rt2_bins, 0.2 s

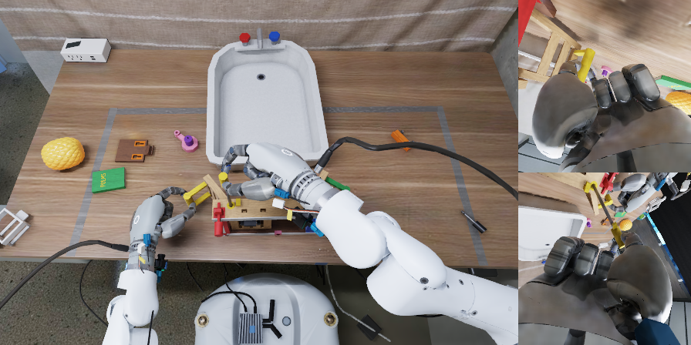R 436 77 281, 0 70 -71, -100 -1 -1, 14, tips -45 -150 231, -44 -170 231, -20 -142 134, 1 -143 131, 21 -149 123. L 479 186 71, 46 -56 -69, 78 62 2, 15, tips -62 153 217, -62 178 218, -32 149 122, -11 150 120, 9 156 112. Camera 158 9 845, 46 1 -89, -1 -100 -1

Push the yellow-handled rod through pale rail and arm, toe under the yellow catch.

0 128 128 124 128 128 128 255 128 128 128 128 128 128 128 128 128 128 128 128 128 128 128 128 128 128 128 128 128 255 128 128 128 128 128 128 128 128 128 128 128 128 128 128 128
